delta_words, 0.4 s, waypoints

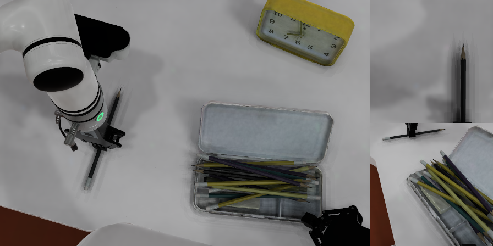R 190 727 95, -59 67 45, 60 0 80, 0. L -137 737 221, 0 100 0, 96 0 -27, 6. Camera 752, 0 94 33, 100 0 0

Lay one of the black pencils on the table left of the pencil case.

R tipaway 0 L left 1 down 2 near 1 tipaway 0 open 15
